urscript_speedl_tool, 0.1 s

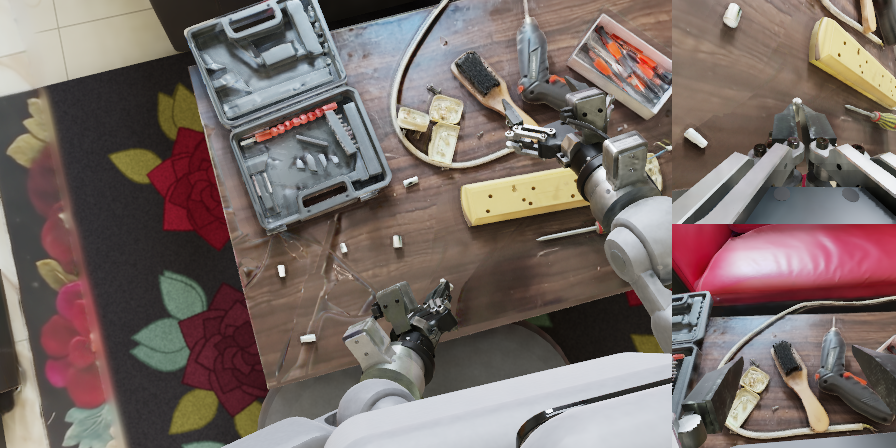R 268 1079 334, -28 59 76, 94 0 35, 88. L 159 1205 82, 36 73 58, 73 -61 31, 7. Camera 1274, 0 99 14, 100 0 0

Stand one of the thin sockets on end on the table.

speedl(in_tool([0.000, 0.000, 0.000, 0.00, 0.00, 0.00]), a=5) # right
rq_move(0) # right
speedl(in_tool([0.027, -0.007, 0.010, -0.22, 0.22, 0.59]), a=5) # left
rq_move(255) # left
